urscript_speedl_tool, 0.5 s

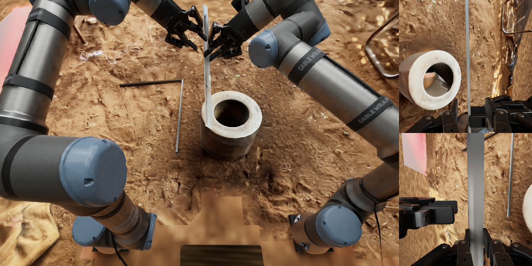R 27 441 573, -70 71 0, 71 70 0, 22. L -6 420 612, 70 71 0, 71 -70 0, 44. Camera 941, -1 85 52, 100 1 0

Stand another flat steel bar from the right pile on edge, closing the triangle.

speedl(in_tool([0.000, -0.052, -0.003, 0.02, 0.00, 0.00]), a=5) # right
rq_move(255) # right
speedl(in_tool([0.000, 0.001, 0.000, 0.00, 0.00, 0.00]), a=5) # left
rq_move(126) # left
